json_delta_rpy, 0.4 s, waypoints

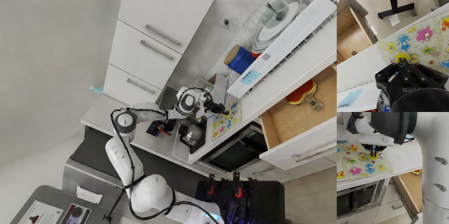R 609 13 50, -4 -11 -99, 19 97 -12, 11. Camera -26 -774 567, 49 86 -16, 31 -34 -89

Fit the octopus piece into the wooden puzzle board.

{"arm": {"position": {"x": 13.0, "y": 37.7, "z": 7.8}, "rotation": {"roll": -0.9, "pitch": 4.4, "yaw": 20.7}, "grip": 0.00}}
